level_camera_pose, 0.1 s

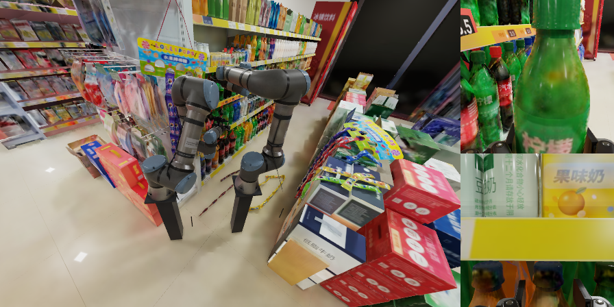R -114 277 1210, -81 -8 58, 59 0 81, 50. L 3 573 1042, 27 21 94, 96 0 -28, 62. Camera 1346, 6 63 77, 100 -9 0
R472569552419492558559500581050 L501643511527521594596500472062

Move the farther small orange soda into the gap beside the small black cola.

R470569553419492558559500581050 L501643511527521594596500472022
